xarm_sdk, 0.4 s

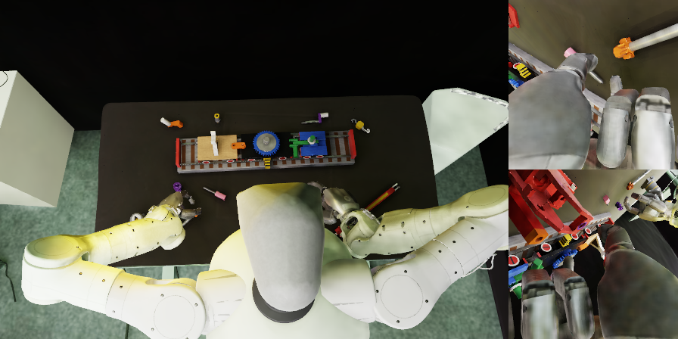R 285 -116 130, 20 71 -68, -95 30 3, 54, tips -37 -64 203, -34 -126 203, -15 -76 99, 4 -80 92, 22 -87 79. L 314 245 43, 1 -53 -85, 73 58 -36, 30, tips -35 85 195, -33 123 194, -12 79 97, 5 80 91, 24 86 80. Camera 3 52 1301, 32 -1 -95, -7 -100 -1
right.set_servo_cartesian([284.7, -116.2, 129.9, 177.6, 47.3, -109.2])
right.set_gripper_position(480)
right.move_thumb(-37.2, -64.5, 203.1)
right.move_index(-33.8, -125.8, 202.6)
right.move_middle(-15.5, -75.6, 99.5)
right.move_ring(3.7, -80.2, 92.2)
right.move_little(22.1, -87.1, 79.0)
left.set_servo_cartesian([314.0, 244.9, 43.3, -157.0, 23.0, 138.0])
left.set_gripper_position(272)
left.move_thumb(-34.9, 84.7, 194.9)
left.move_index(-32.8, 122.7, 194.2)
left.move_middle(-12.3, 79.1, 97.4)
left.move_ring(5.3, 80.3, 91.2)
left.move_little(24.5, 85.6, 80.4)

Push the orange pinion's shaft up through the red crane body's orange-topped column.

right.set_servo_cartesian([279.3, -119.5, 122.2, 179.0, 49.4, -109.8])
right.set_gripper_position(505)
right.move_thumb(-37.0, -65.1, 203.0)
right.move_index(-33.5, -125.0, 202.5)
right.move_middle(-15.4, -75.6, 99.5)
right.move_ring(3.8, -80.2, 92.2)
left.set_servo_cartesian([313.8, 245.2, 43.5, -157.1, 22.9, 137.9])
left.set_gripper_position(288)
left.move_thumb(-34.8, 85.0, 194.8)
left.move_middle(-12.2, 79.1, 97.4)
